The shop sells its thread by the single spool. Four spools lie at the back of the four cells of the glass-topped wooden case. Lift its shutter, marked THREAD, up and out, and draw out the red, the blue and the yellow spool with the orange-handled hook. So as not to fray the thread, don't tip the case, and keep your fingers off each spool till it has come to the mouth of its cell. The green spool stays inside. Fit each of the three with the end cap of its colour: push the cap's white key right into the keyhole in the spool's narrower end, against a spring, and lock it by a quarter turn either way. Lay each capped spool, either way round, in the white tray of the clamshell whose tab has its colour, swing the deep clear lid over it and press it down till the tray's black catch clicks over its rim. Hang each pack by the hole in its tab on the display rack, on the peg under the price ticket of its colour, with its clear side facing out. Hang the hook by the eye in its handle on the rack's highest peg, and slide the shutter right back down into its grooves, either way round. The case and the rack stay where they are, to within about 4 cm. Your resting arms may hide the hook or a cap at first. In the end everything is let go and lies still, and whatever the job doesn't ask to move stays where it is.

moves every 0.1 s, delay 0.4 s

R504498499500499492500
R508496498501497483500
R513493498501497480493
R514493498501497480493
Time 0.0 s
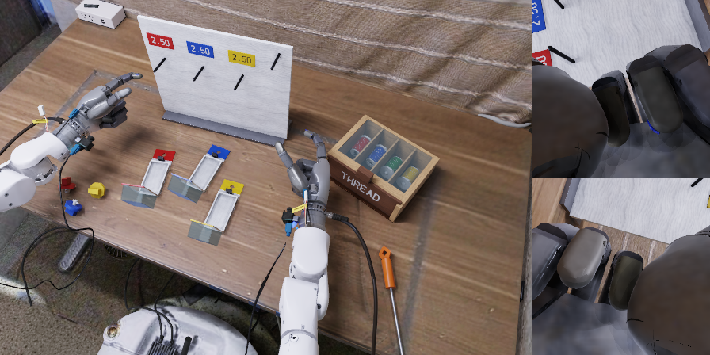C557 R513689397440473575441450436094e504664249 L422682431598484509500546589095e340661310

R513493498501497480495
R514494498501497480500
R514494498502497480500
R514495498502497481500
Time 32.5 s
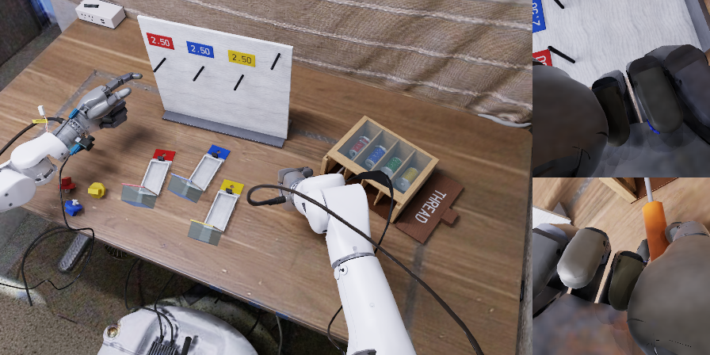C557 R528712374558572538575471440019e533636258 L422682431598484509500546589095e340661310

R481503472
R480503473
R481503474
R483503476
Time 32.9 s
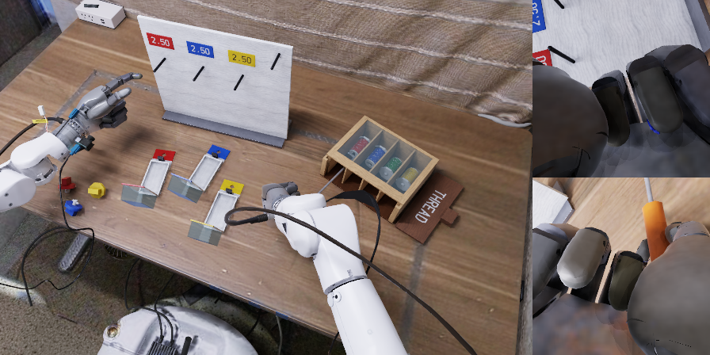C557 R520712365558572538575471440019e534636250 L422682431598484509500546589095e340661310

R489503484
R492503486
R492502487
R491502487
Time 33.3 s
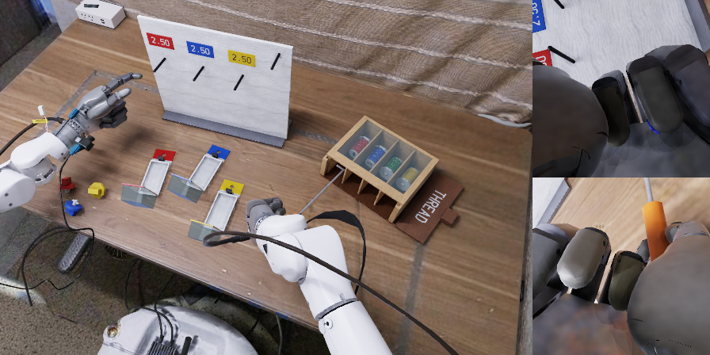C557 R512712355558572538575471440019e535635243 L422682431598484509500546589095e340661310

R494502490
R500500497
R505499502
R505499503
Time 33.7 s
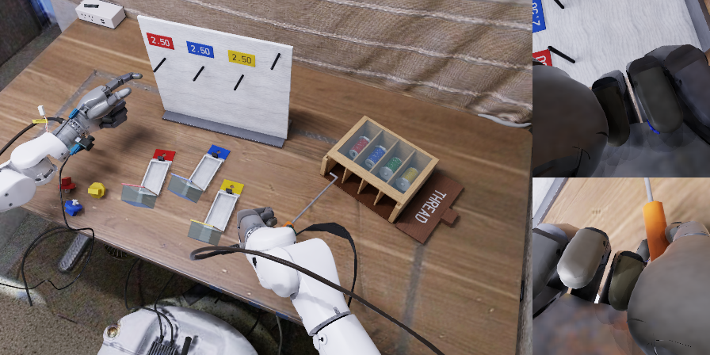C557 R508713350558572538575471440019e535635240 L422682431598484509500546589095e340661310

R504496502503501501490
R501495500504500502490
R502496497504500501490
R503496496504500501490
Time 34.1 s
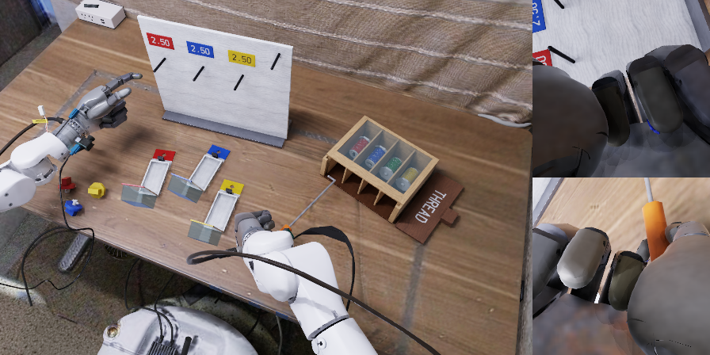C557 R507713349558573537575471441019e535634239 L422682431598484509500546589095e340661310

R502498496
R502501496e498503495
R501502498e497506497
R499501499
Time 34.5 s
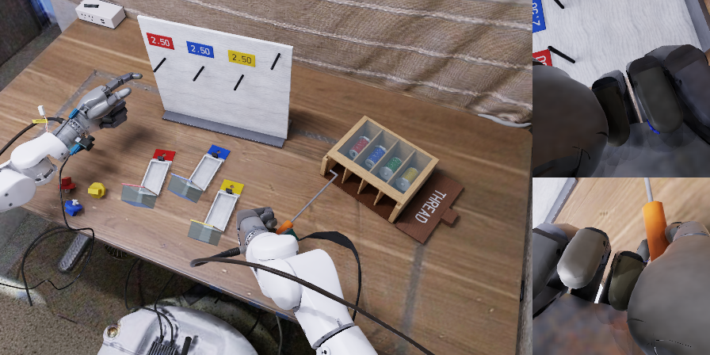C557 R508710350556572542575477439019e536632236 L422682431598484509500546589095e340661310

R500502499
hold
hold
hold
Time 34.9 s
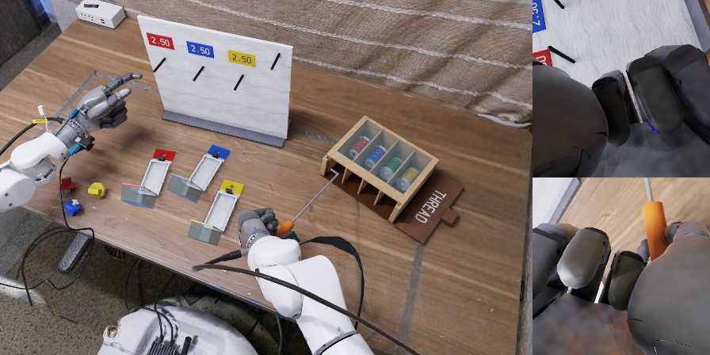C557 R508710350556571543576477439019e536632234 L422682431598484509500546589095e340661310

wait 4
R498499500499501496490
R496500501498501491490
R492498504499499495490
R492497505
R498497503
hold
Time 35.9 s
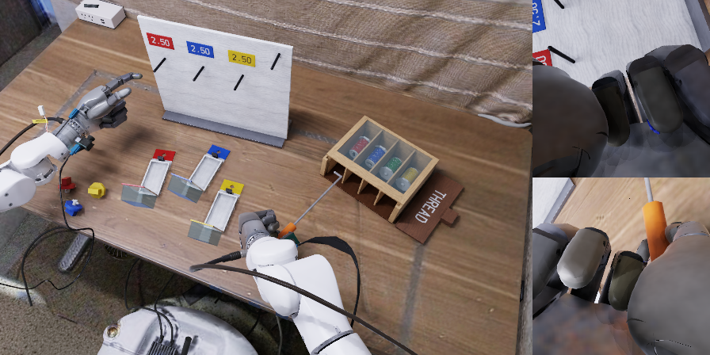C557 R509711349560569540573472438019e535633235 L422682431598484509500546589095e340661310

hold
R505499509499499501490
R512499517
R522497526
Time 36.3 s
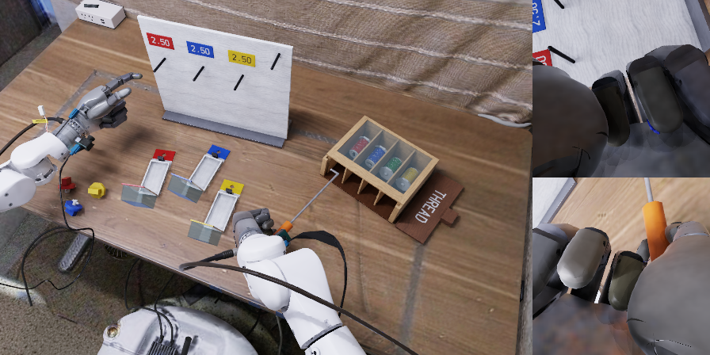C557 R508711350562568541573470439019e534636237 L422682431598484509500546589095e340661310

R524497530
R518497523
R519497523
R522499526
R519498522
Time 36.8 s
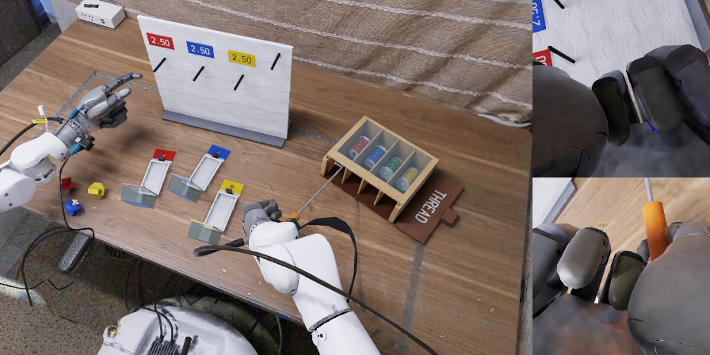C557 R513711356560569541574470440019e534636242 L422682431598484509500546589095e340661310

R514497519
R512498517
R515499518
R515498518
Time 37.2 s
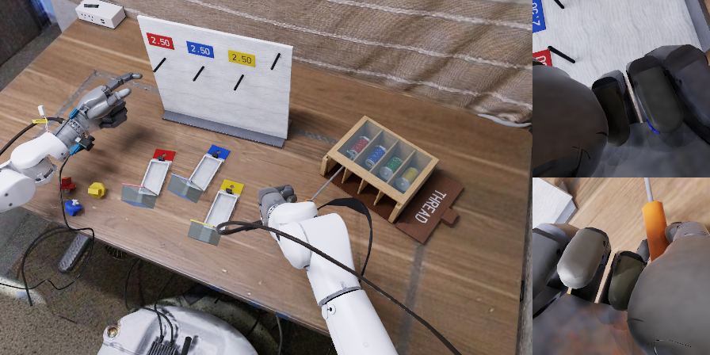C557 R521711365561568541574470440019e534637248 L422682431598484509500546589095e340661310

R518498522
R522497527
R521497526
R516496522
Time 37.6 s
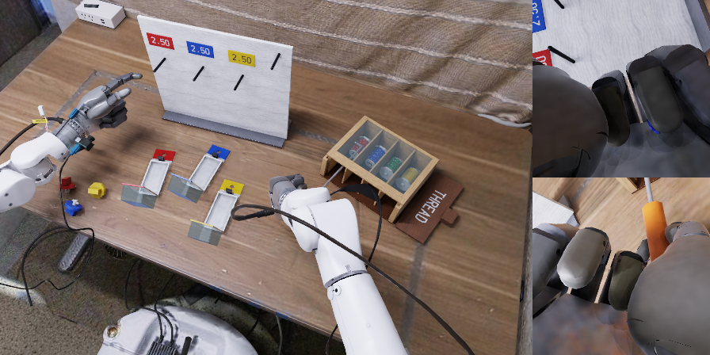C557 R526711372561569540574470440019e533637254 L422682431598484509500546589095e340661310

R509502511497500503490
R506507503494500504490
R500504496496500502490
R493499492
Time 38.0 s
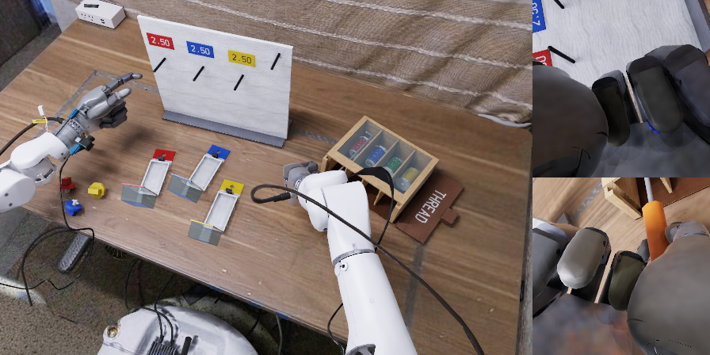C557 R534711380561568540574470440019e532636261 L422682431598484509500546589095e340661310

R487499486
R487501481
R484502477
R481503475
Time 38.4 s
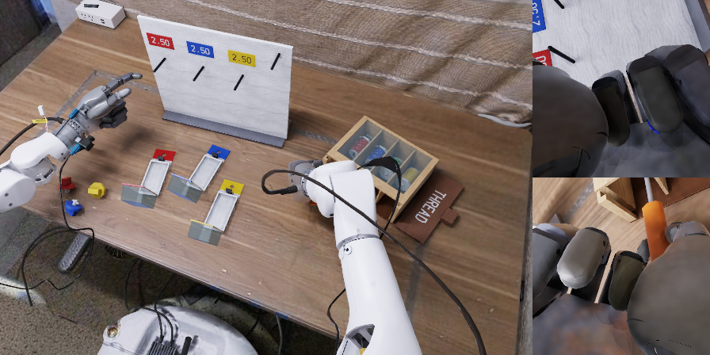C557 R534713381558573537575470441018e532635265 L422682431598484509500546589095e340661310

R479503473
R479503472
R480503472e505497478
R481503472e505495479
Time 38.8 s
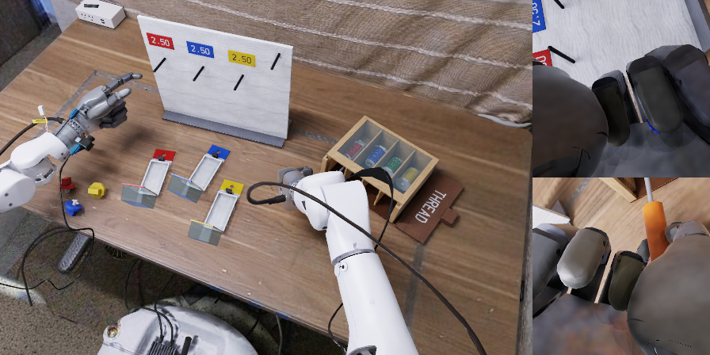C557 R528712374558573537575470441018e533635259 L422682431598484509500546589095e340661310

R482502473
R480502473
R480502475
R482503477
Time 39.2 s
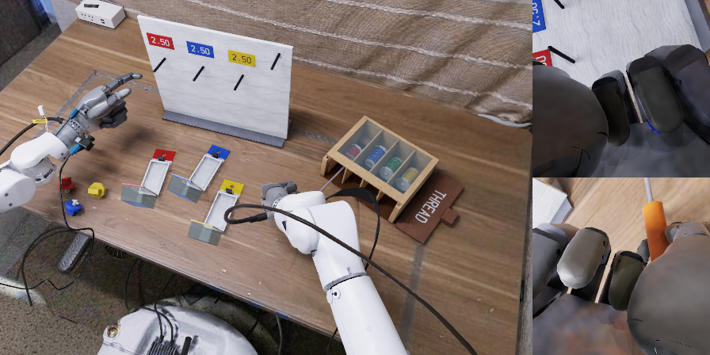C557 R519712364558573537575470441018e534636251 L422682431598484509500546589095e340661310

R490503484
R492503487
R492502488
R491502488
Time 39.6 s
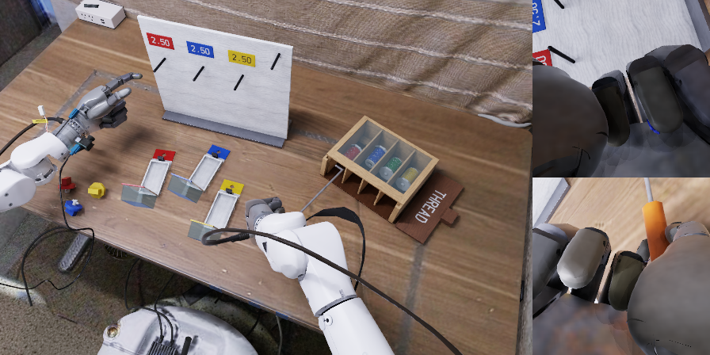C557 R512712355558573537575470441018e535635244 L422682431598484509500546589095e340661310

R494502491
R500500498
R504498503
R504497503
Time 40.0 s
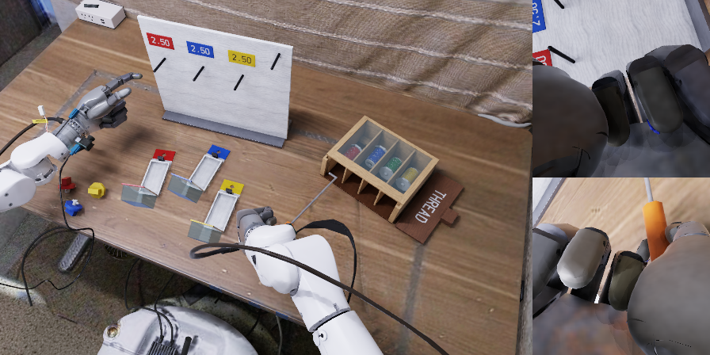C557 R508713350558573537575470441018e535635241 L422682431598484509500546589095e340661310

R502496502503501501490
R501494500505501502490
R502495497504500501490
R502496496504500501490
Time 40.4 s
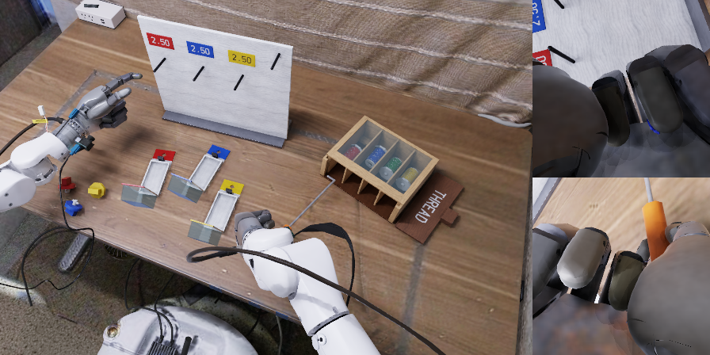C557 R507713349558573537575470442018e535634240 L422682431598484509500546589095e340661310

R501498497
R502501497e498502495
R501502498e498504498
hold
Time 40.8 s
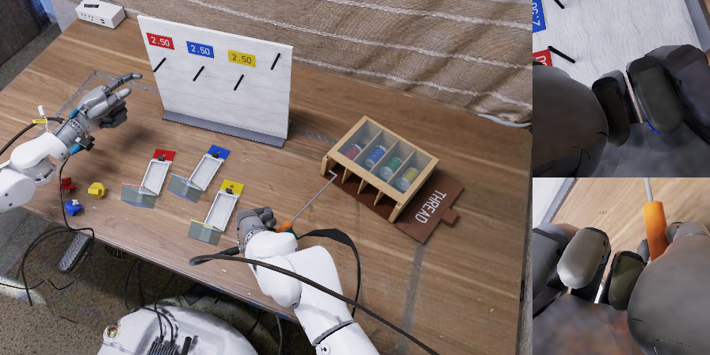C557 R508710350556572541575475439018e536632237 L422682431598484509500546589095e340661310

hold
hold
hold
R498501501499500497490
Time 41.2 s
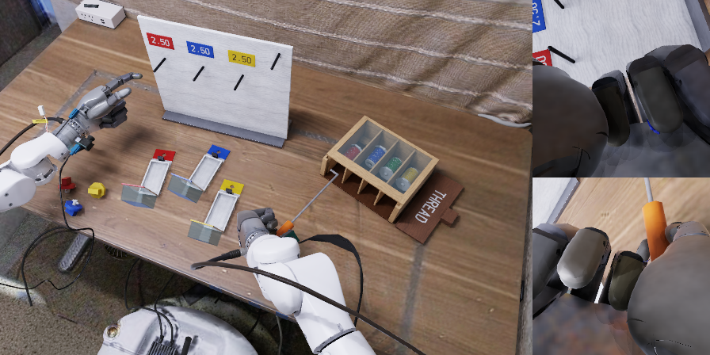C557 R508710349556571542576476439018e536632235 L422682431598484509500546589095e340661310

R497502502498500494490
R494499503499500497490
R495497504
R499498502
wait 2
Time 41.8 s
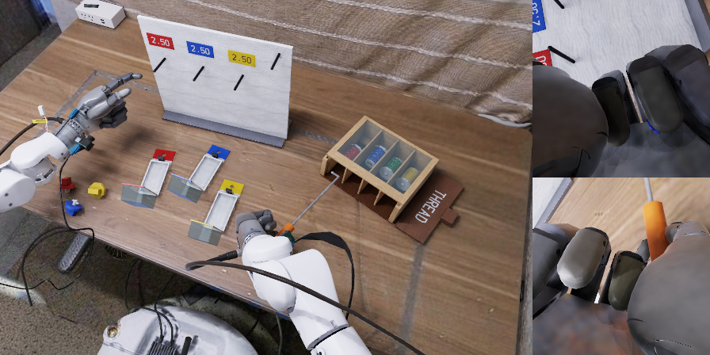C557 R508711349560569540574471439018e535634236 L422682431598484509500546589095e340661310

R507498509
R514498517499499499490
R521497525
R524496530
R518497523
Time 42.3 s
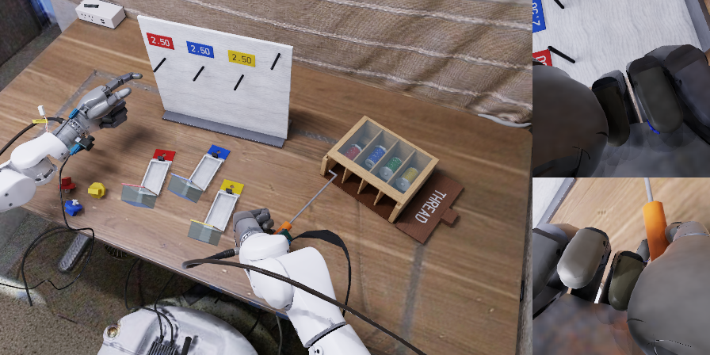C557 R507711350559570540574472439018e535635238 L422682431598484509500546589095e340661310

R518497523
R520499526
R519498523
R515497519
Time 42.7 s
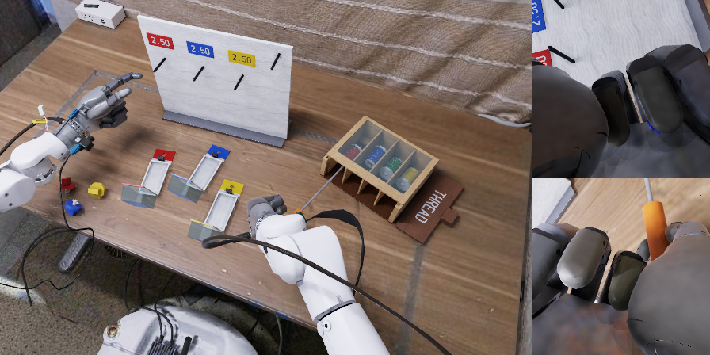C557 R515711359560569540574470440018e534636244 L422682431598484509500546589095e340661310

R513499517
R515499518
R515498518
R518498523
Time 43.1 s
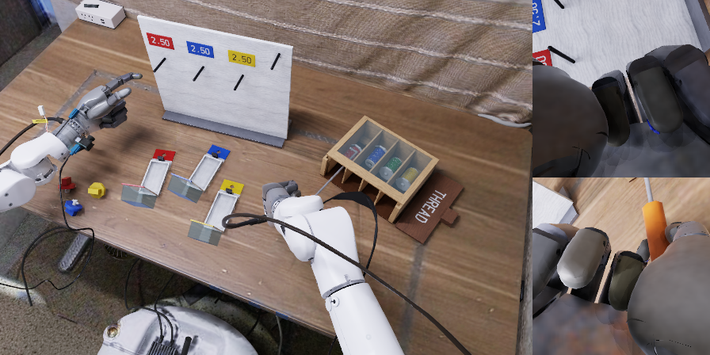C557 R522710367560569540574470440018e534636250 L422682431598484509500546589095e340661310

R522498527
R520497525
R516496522
R509502512498500502490
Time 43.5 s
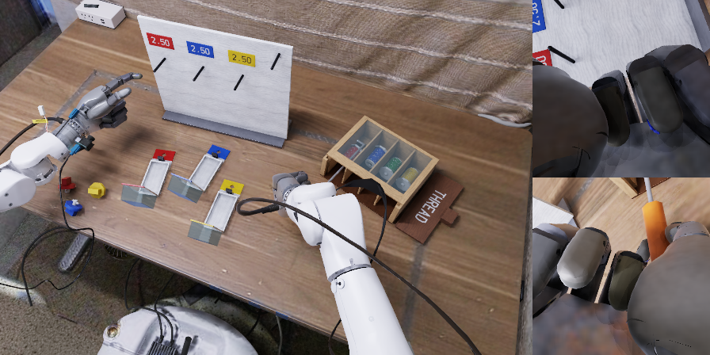C557 R528711374560569540574470440018e533636256 L422682431598484509500546589095e340661310

R506507503494500503490
R498505495496500502490
R492499492
R487499486
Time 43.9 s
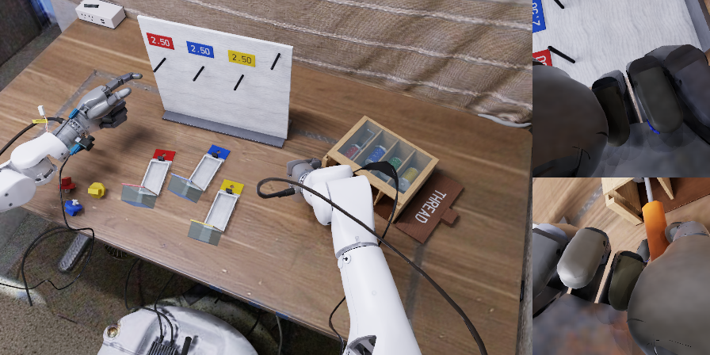C557 R535711382560570540575470440018e532635263 L422682431598484509500546589095e340661310

R487502481
R484503477
R481503474
R480503472
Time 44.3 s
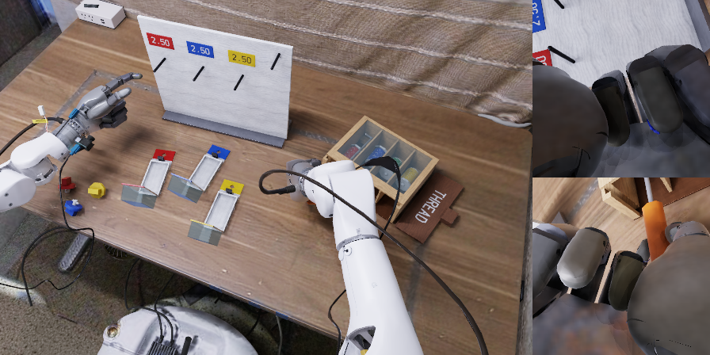C557 R533712380558573537575470441018e532634264 L422682431598484509500546589095e340661310

R480503472
R479503472e505496480
R479503472e505495481
R481503473
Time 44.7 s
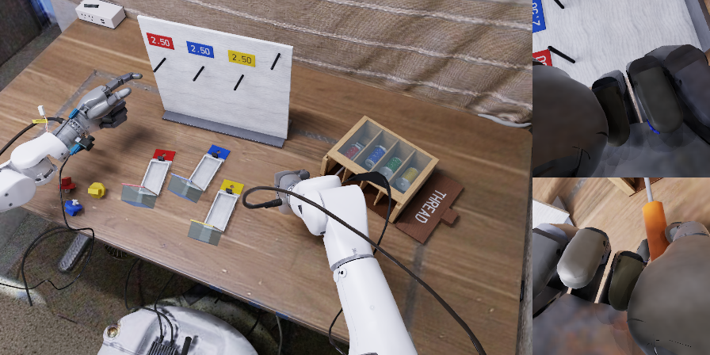C557 R526712372558573537575470441018e533635257 L422682431598484509500546589095e340661310

R481503473
R480503474
R482503476
R489502484
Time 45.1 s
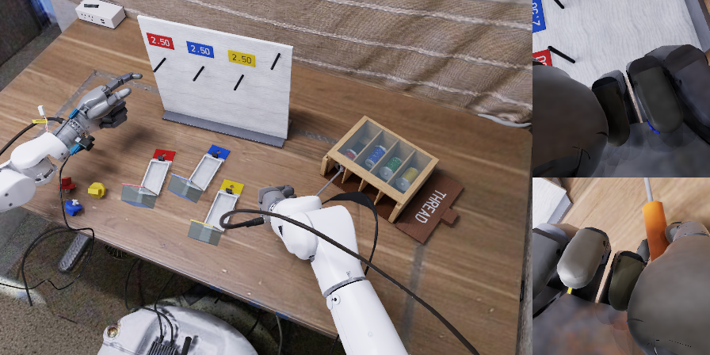C557 R518712362558573537575470441018e535635249 L422682431598484509500546589095e340661310

R491502487
R492502488
R491503488
R494502490
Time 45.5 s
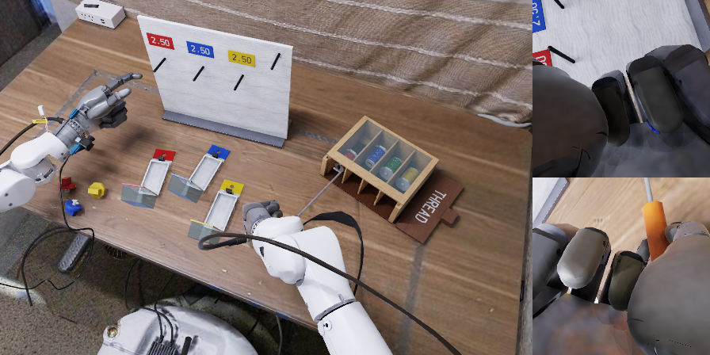C557 R511712353558573537575470441018e535634243 L422682431598484509500546589095e340661310

R499500497
R504498503
R504498503
R503496502502500501490
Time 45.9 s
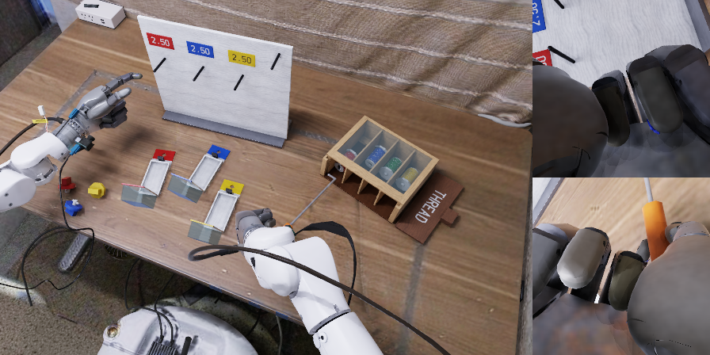C557 R507713349558573537575470442018e536634241 L422682431598484509500546589095e340661310

R501495500504500502490
R502494498505501501490
R502496496504500501490e499497485
R501499496e498500490
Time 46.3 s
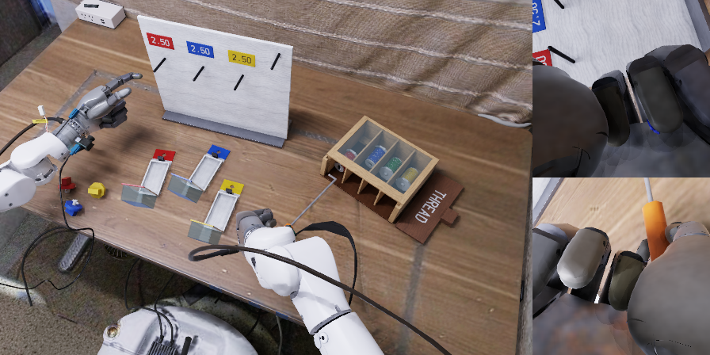C557 R508712350558573537575470441018e536633240 L422682431598484509500546589095e340661310

R500502497
R499502498
R499500500
hold
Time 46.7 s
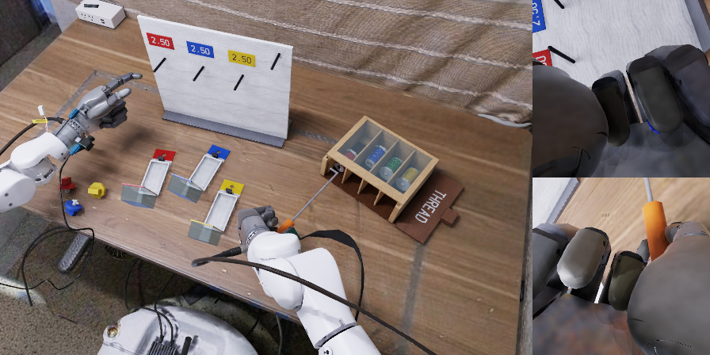C557 R509710350556571542576476439018e536631236 L422682431598484509500546589095e340661310

hold
R500508493504503504490
R501516487509505508490
R503526476508506510490
R503532471506506510490
R503529476504505507490e487510471
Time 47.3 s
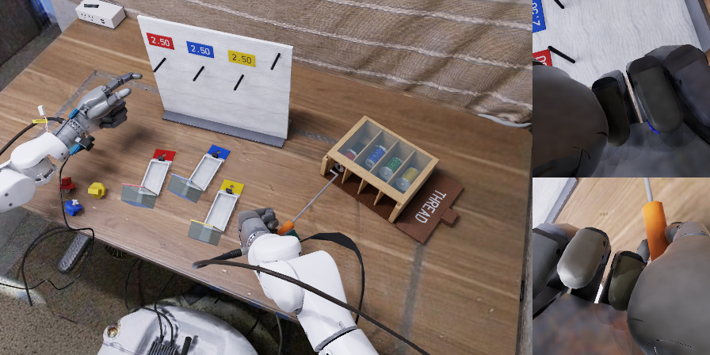C557 R508710350555571543576478438018e536631234 L422682431598484509500546589095e340661310

R501526480503504505490e484517475
R498520488502503504490
R498518492
R499510497499501501514
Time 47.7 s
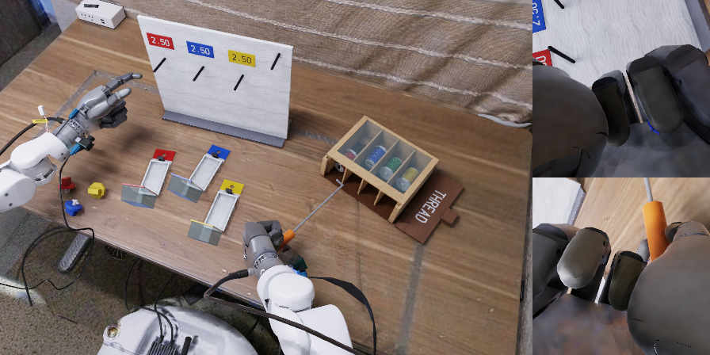C557 R509716346550572549573497431018e535628224 L422682431598484509500546589095e340661310

R500504499499501501509
R500500501500500500505
hold
hold
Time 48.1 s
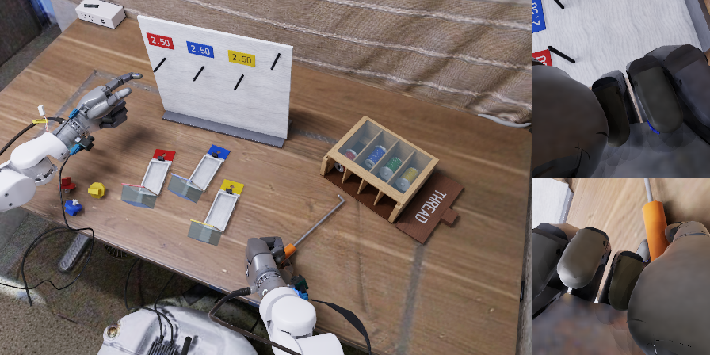C557 R509723341548572549571501429018e531633218 L422682431598484509500546589095e340661310

hold
R498499502
R495498505
R493496507e494510501
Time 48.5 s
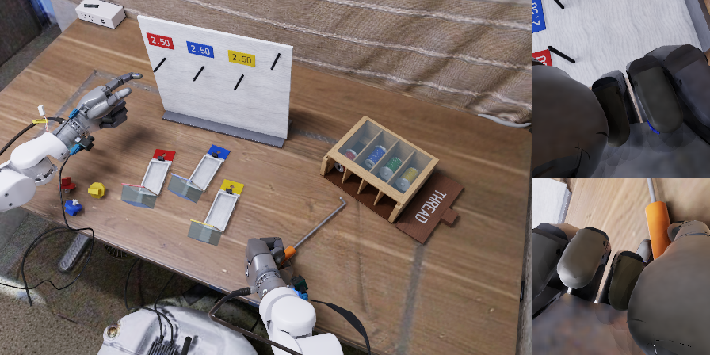C557 R509723342548573549571501429022e531634218 L422682431598484509500546589095e340661310

R493494508e494510501
R494491508
R495488507
R500485503507501503508
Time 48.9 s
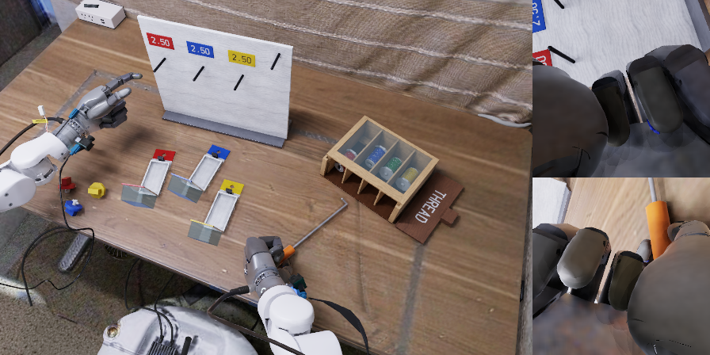C557 R508723342548573549571500429022e531634219 L422682431598484509500546589095e340661310

R505484498512502507508
R506496491506502504500
R503506490
R500504496
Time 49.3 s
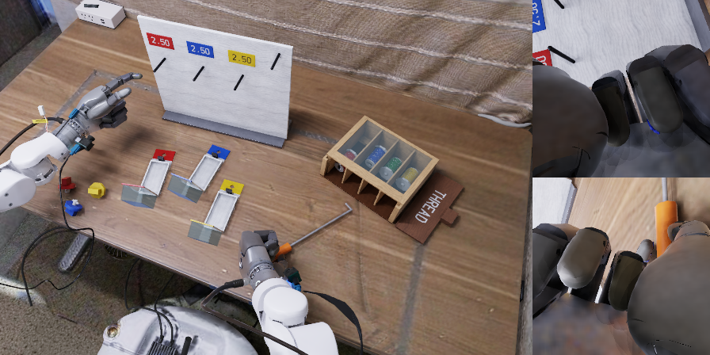C557 R506719345547572550570503429024e530636219 L422682431598484509500546589095e340661310

hold
hold
R498503500500505500500
R496506502500511500500
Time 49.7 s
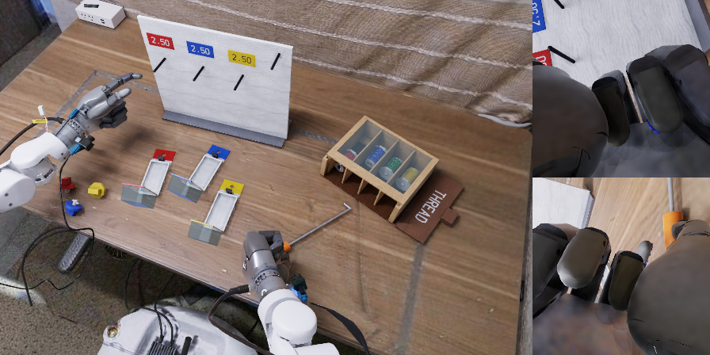C557 R507717344545570555569512428028e529635215 L422682431598484509500546589095e340661310

R491509502500512501500
R491508504500510501500
R493505503500506501500
R495503503
R498505502
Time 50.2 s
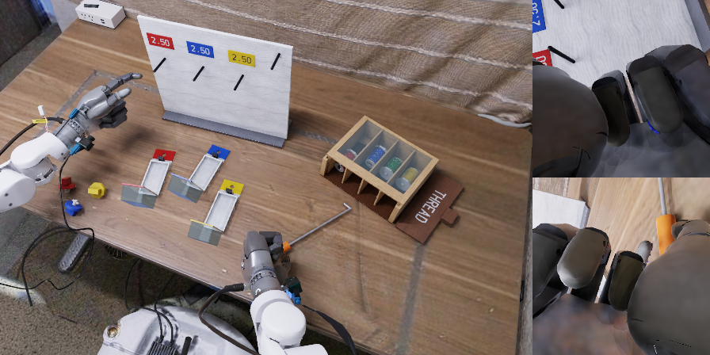C557 R508719344551570550561511422028e527638214 L422682431598484509500546589095e340661310

R500507501500501500500
R500508501
R499506501
R500503501501501500470
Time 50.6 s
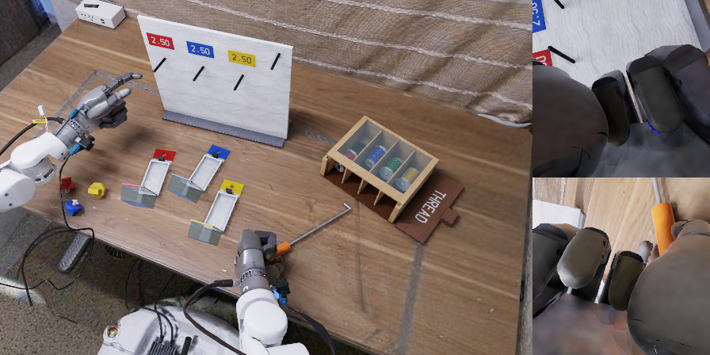C557 R505721345554570546555511417028e523644214 L422682431598484509500546589095e340661310

R499502501500501500470
R499501500500500501485
R499501500500500500485
R500501499500500500485
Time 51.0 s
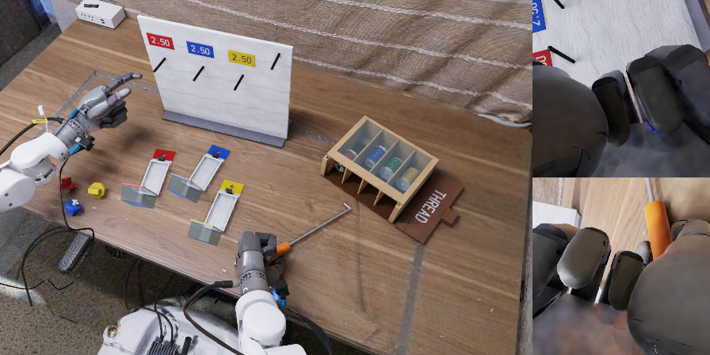C557 R506723345555570545554511417023e522645215 L422682431598484509500546589095e340661310

hold
hold
hold
hold
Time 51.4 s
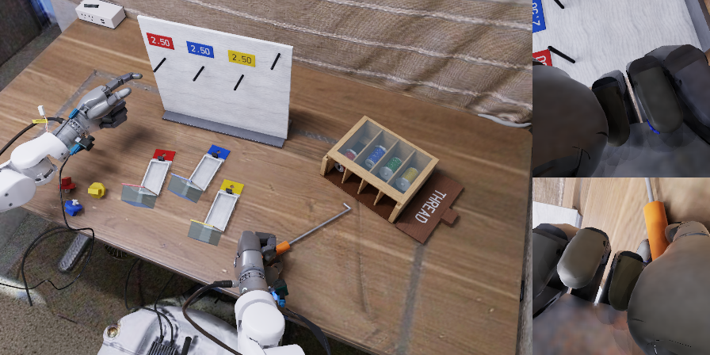C557 R505723345555570546554512417019e522646215 L422682431598484509500546589095e340661310

R501489501498498499490
R501478502496497497490
R503475507493492493490
R504476512491489490490
R507477515490488488490
R506476518490487488490
R505476519490487489490
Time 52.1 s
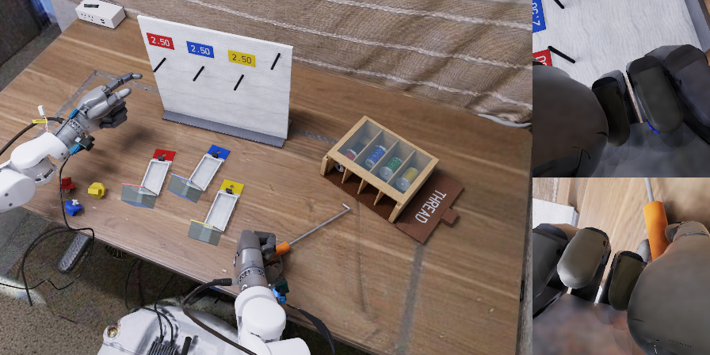C557 R505721344555572543557505418018e524643217 L422682431598484509500546589095e340661310

R505475520490488489490
R503480517496493493490
R501485515502498498490
R500494506
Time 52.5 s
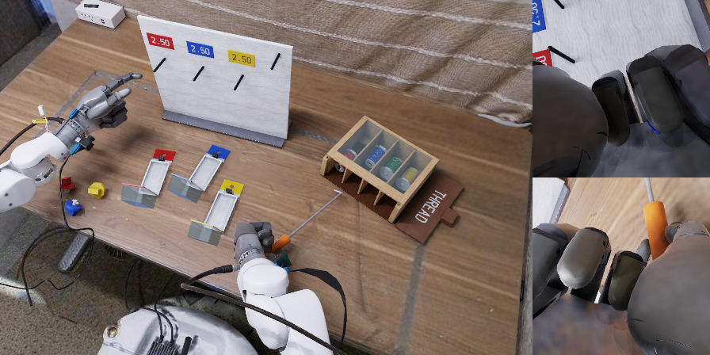C557 R506716345558571539569482430018e531639227 L422682431598484509500546589095e340661310

R499498502
R500498502
R500498502
R500498502
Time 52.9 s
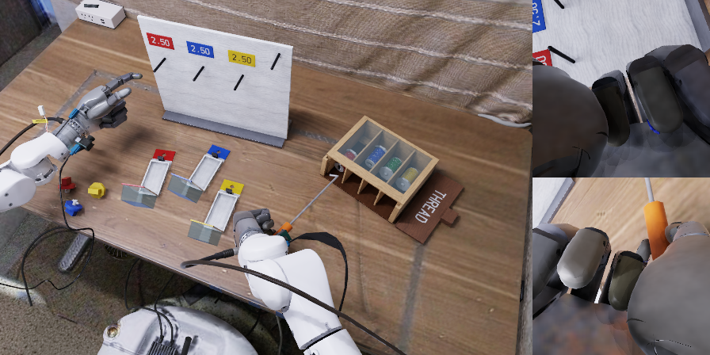C557 R507711350560569540573472438018e532638236 L422682431598484509500546589095e340661310

R500498501
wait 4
R506499507
R512499514500499499490
R520499523
R523499527
R525498530
